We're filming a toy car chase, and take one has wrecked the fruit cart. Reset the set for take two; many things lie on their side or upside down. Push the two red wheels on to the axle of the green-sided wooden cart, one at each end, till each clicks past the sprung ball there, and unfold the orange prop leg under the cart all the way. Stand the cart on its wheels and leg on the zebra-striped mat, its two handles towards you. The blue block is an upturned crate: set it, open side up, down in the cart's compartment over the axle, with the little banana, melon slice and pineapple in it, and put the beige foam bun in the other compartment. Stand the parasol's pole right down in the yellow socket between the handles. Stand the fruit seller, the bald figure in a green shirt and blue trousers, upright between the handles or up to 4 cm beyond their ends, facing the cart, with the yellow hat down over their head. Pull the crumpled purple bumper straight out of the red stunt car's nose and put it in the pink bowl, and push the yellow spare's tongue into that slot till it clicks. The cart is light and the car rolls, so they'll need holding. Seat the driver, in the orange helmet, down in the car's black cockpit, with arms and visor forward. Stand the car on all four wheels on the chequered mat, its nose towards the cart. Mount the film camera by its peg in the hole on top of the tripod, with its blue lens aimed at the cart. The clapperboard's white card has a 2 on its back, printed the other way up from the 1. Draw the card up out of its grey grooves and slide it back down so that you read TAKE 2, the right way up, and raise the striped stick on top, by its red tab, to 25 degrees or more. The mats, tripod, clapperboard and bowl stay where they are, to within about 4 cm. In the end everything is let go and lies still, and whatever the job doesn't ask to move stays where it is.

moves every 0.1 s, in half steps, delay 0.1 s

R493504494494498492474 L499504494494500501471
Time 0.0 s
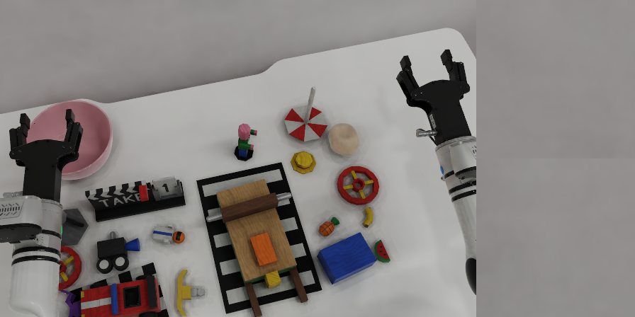C563 R572650373483487598599499517060e591620259 L428655349489500599599500511060e448618229

R484506488489498487474 L499506487487500501471
R479508478484496480483 L497510477482500500482
R471512474479494474500 L496514472479500501500
R470512472478492474500 L498516467475500502500
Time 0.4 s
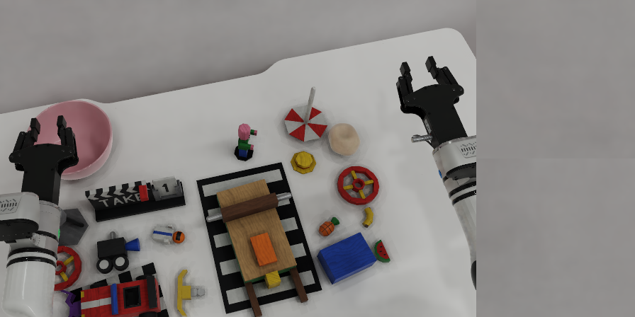C563 R568653370479501598597486521034e596621249 L429657346489512599599501511032e446619220

R468510472478490474500 L498518465471500501500
R468510472478488472500e509498455 L498516465471500501500
R470510472478488472500 L496516464473500502500
R470510472477488476500 L498516465473502502500
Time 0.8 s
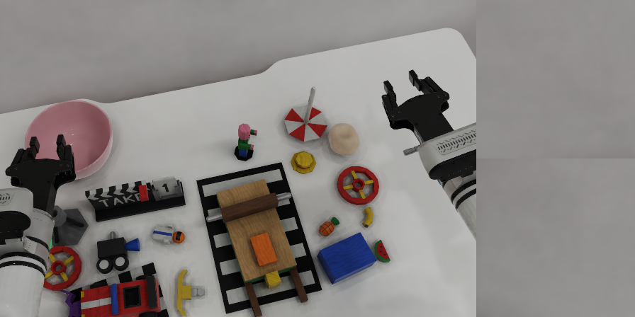C563 R562656365474519595591472530034e598621239 L429660340489529595599504510032e444618211

R470510472478488474500 L498516465471502501500
R468510472479486474500 L498516465471502499500
R467510474479484474500 L500516467471502499500
R469512474479482474500 L498516465471502501500
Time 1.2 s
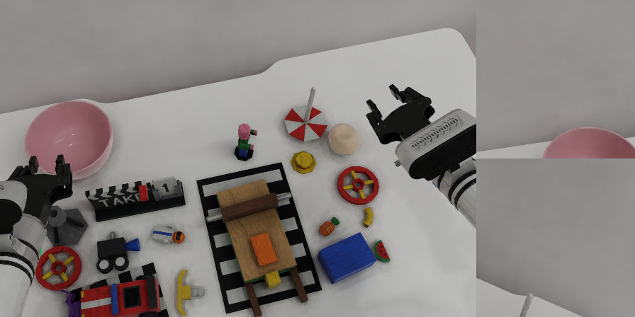C563 R555659359471539587581462545034e594621236 L428664333490548587600505508032e439616208

R467508475479480474500 L502512467473502502500
R467510474479480474500 L500514467471502501500
R469508474481478475500e543488562 L499514469471504499500
R467508474481478477500e553480577 L499510471473504500500
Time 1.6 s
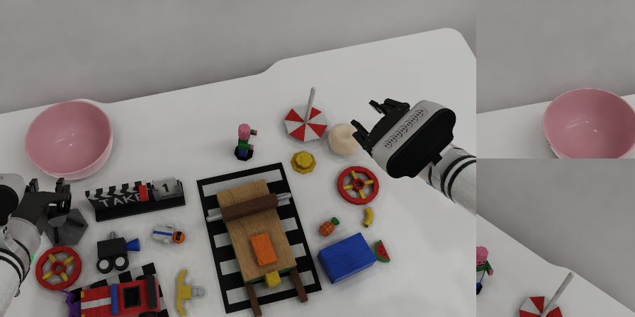C563 R548662352468560573565458563034e596621244 L429668324492567574600507505032e433613210

R469510474482474473500 L497512468473502502500e477484527
R465510475481472477500 L499512469473504502500e478484532
R465510475480472479500 L499512469473504500500
R467512474480474479500 L497510468471502499500
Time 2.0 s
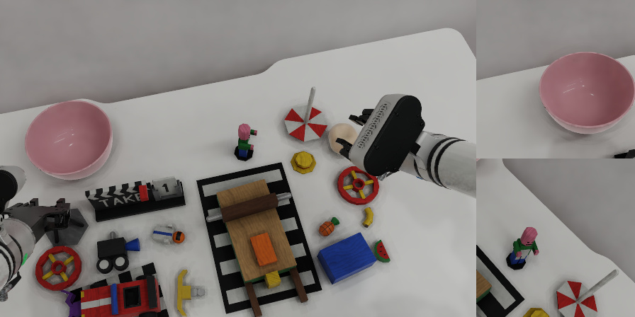C563 R542664347467573560547458578034e602617258 L429671318493579561600507502032e428610215

R468512472480472479500 L495512468471502499500
R468512472480470481500 L497512470473504500500
R469512474480472483500 L495514468471504499500
R469512474479472485500 L497512468471504499500
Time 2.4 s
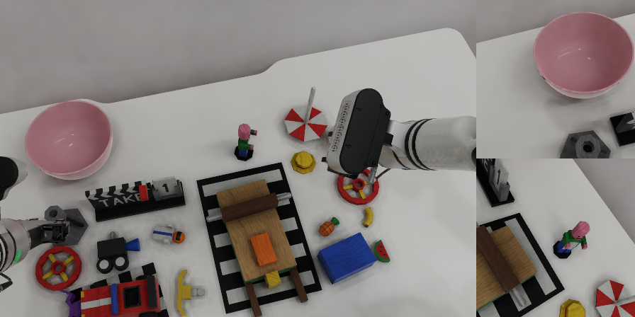C563 R535667341467585541524465591034e600611273 L429674311495590544600506498032e424605223

R469512474479470485500 L497512468471504499500
R471512476481470487500 L498512467471504499500
R469512476480472489500 L498514467471502499500
R471512474480474489500 L497512468474502498500
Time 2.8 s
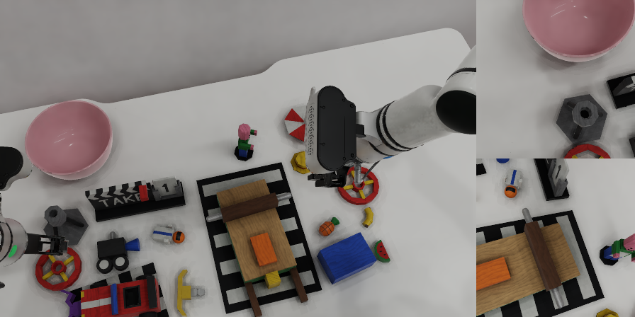C563 R528670335469593521500478598034e593605285 L429677304497597525600504495032e422601232

R473508477482476491500e460462544 L498510473478504499500
R480506483485482494500e470470532 L498508481484502500500
R488506491489486495500 L499506485488502499500
R488506489491486496500 L501506486488502497500
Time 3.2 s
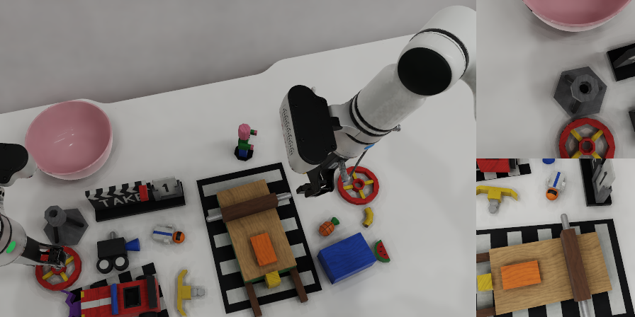C563 R524672331473596504482491598034e585598292 L428679299498599510600502492032e423598238

R484504488490488498500 L501504488490500500500
R486504488492490498500 L500504490492500500500
R492502492494494499500 L502504492494502499500
R490502491494492499500 L500504492492502498500
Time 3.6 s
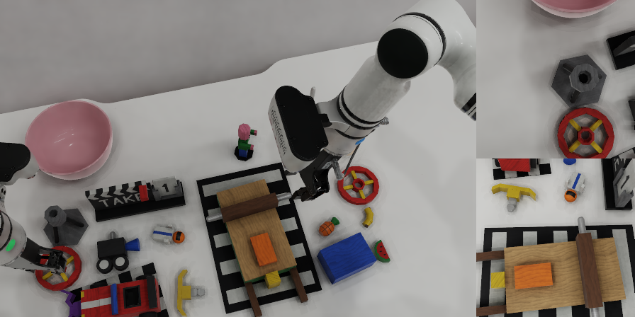C563 R521673329475597497475496597034e580595295 L428680297499600505600501491032e423597241

R488504491492490500500 L500504490492502500500
R488504489492492500500 L502502490494500501500
R493502494 L503502495
R495498497
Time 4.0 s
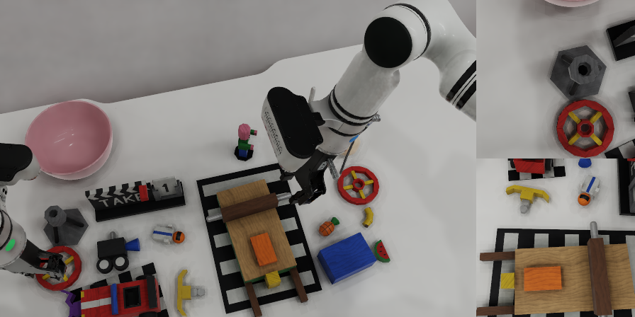C563 R520674327476597492470501595034e577594296 L428680296499600501600501491032e424596243

R498498500
hold
R486518499
R474536498
R468546494
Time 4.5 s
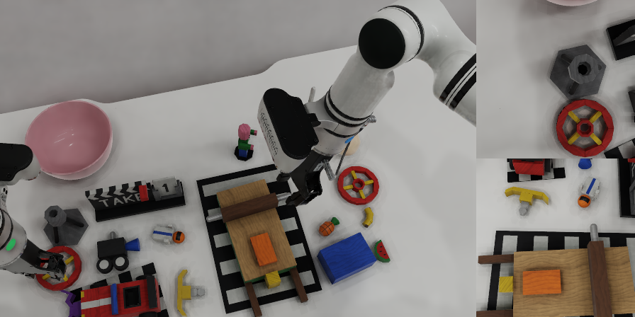C563 R518676327475596491470501595034e575594296 L428680296499600501600501491032e424596243

R472542497
R478534497
R486530497
R490526498
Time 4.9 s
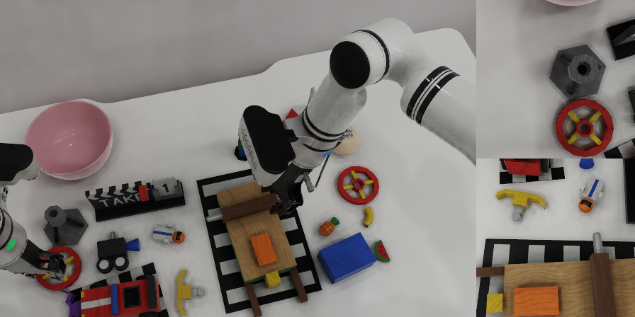C563 R513684327475596491469501595034e567594295 L428680296499600501600501491032e424596243

R492522498
R492516498
R495510497
R495512497
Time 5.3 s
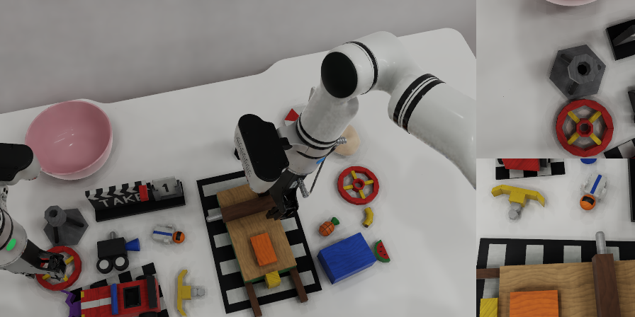C563 R512687327476597491469501595034e564594294 L428680296499600500600501491032e424596243

R495516497
R493522494
R500500500
R500500500500500500500
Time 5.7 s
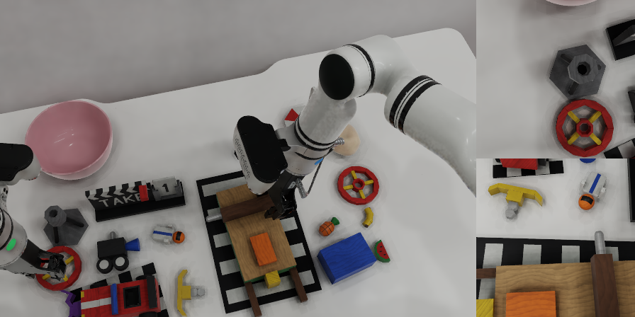C563 R511689326475596491470501595033e563593294 L428680296499600500600501491032e424596243

R502502509
R502508500
hold
hold
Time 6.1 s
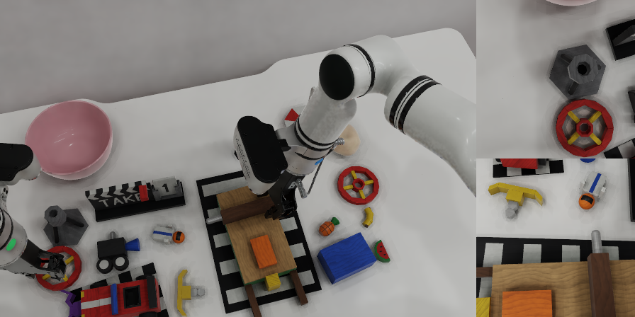C563 R511689327475597492469500595033e563593294 L428680296499600500600501491032e424596243

hold
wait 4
R498504501
R496510501
R498508501
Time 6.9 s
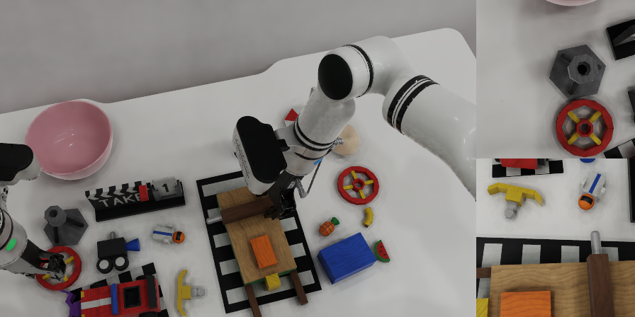C563 R511689327475597492469500595033e561593294 L428680296499600500600501491032e424596243

R498510501
R495512503500504500500
R496508499
hold
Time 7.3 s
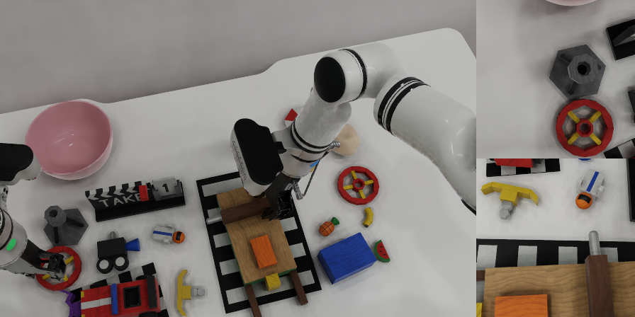C563 R510691328475597492470500595033e558591293 L428680296499600500600501491032e424596243

Re494494501
Re494494501
R503502503e492494500
R503500503e492494500
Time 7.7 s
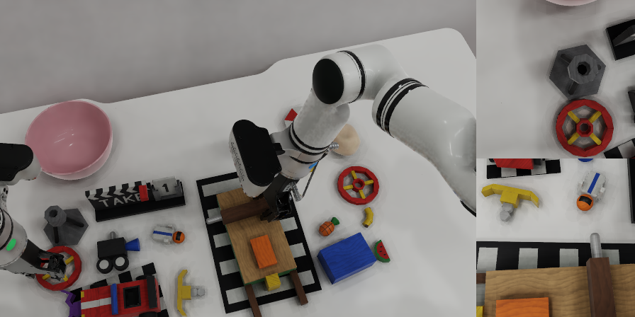C563 R510692327475596492470500595033e558591293 L428680296499600500600501491032e424596243

hold
Re494494501
Re492494500
Re492494500
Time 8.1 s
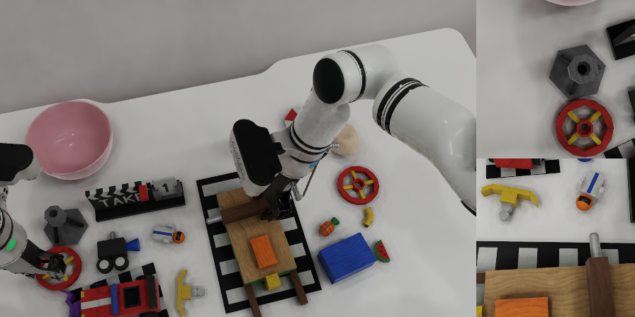C563 R510692328475597492470500595033e558591293 L428680296499600500600501491032e424596243

Re492494500
Re492494500
Re492494500
Re492494500
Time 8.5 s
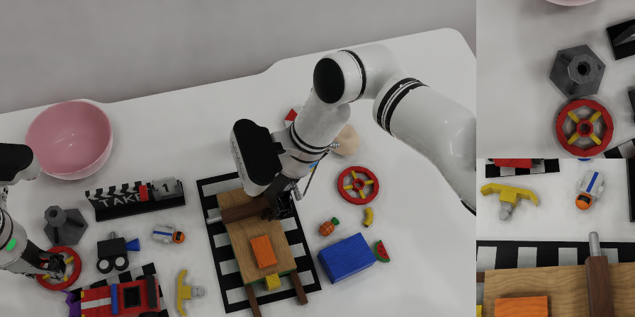C563 R510692328475596492470500595033e558591293 L428680296499600500600501491032e424596243

R500500500500500500467e492494500
R500500500500500500467e492494500
R500500500500500500479e492494500
R500500500500500500483e492494500
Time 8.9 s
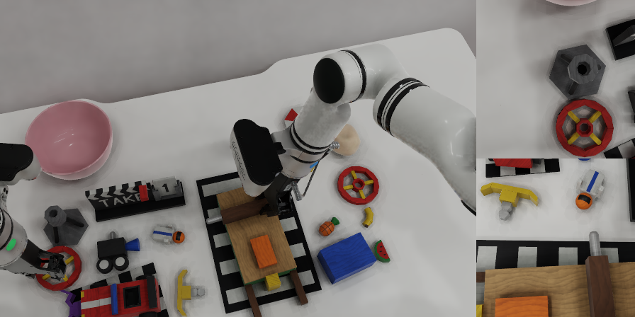C563 R510692328475596492470500595018e558591293 L428680296499600500600501491032e424596243

R500500500500500500483e492494500
R500500500500500500483e490494500
Re490494500
Re490494500
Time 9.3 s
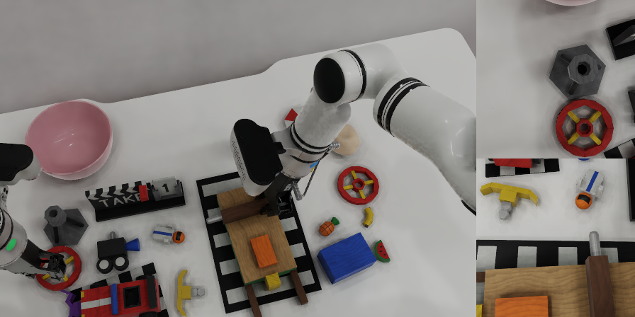C563 R510692328475597492470500595018e558591293 L428680296499600500600501491032e424596243

Re490494500
Re490494500
Re490494500 L496520509507500498500
Re490494500 L493542521513500497500
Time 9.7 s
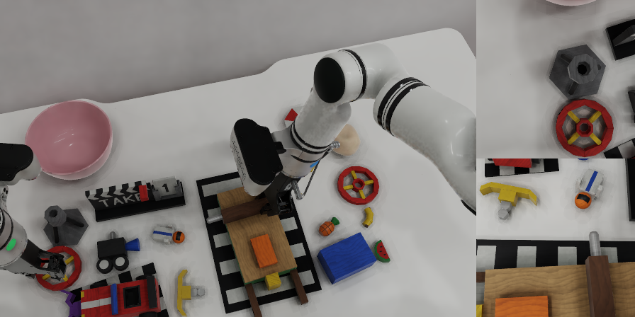C563 R510692328475597492470500595018e558591293 L428681296500600501600500490032e424597243

Re490494500 L488554522513498497500
Re490494500 L491548520513500499500
Re492494500 L492540517511498498500
Re492494500 L496534509506500499500
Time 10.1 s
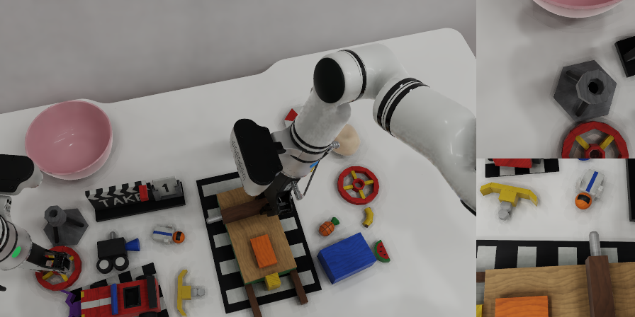C563 R510692328475596492470500595018e558591293 L427690301501599510600500490032e426600240

Re492494500 L497530505
Re492494500 L499524504
Re492494500 L499518506502498500500
Re492494500 L499512506
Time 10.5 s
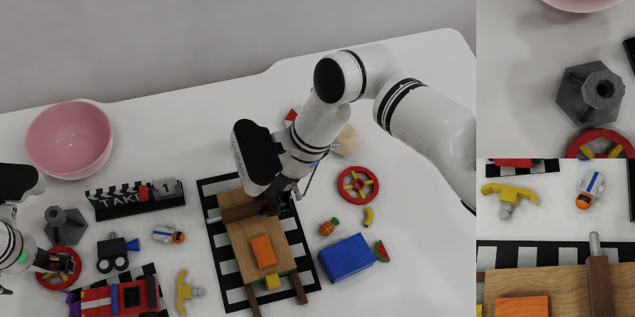C563 R510692328475596492470500595018e558591293 L426696302501599513600500491032e428602240

Re492494500 L500512502
Re492494500 L498514501
Re492494500 L499514504
Re492494500 L499514504
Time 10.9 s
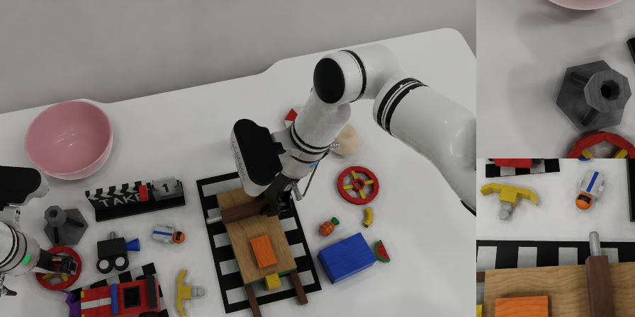C563 R510692328475596492470500595018e558591293 L426698302501599513600500491032e429603240

Re492494500 L499508504
Re492494500
Re492494500
Re492494500
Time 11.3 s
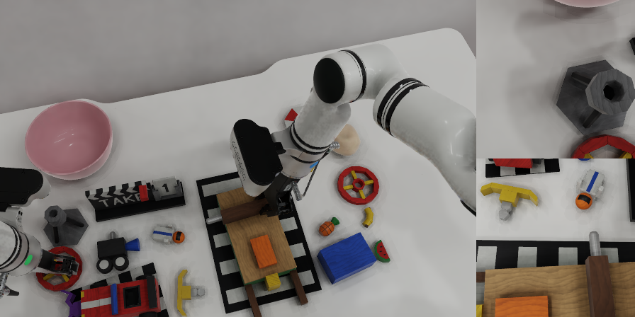C563 R510692328475596492470500595018e558591293 L426699303501599513600500491032e429603241

Re492494500
Re492494500
Re492494500
Re492494500
Re492494500 L500500500500500500495
Re492494500 L500500500500500500495
Re492494500 L500500500500500500490
Re492494500 L500500500500500500490
Re492494500 L500500500500500500490
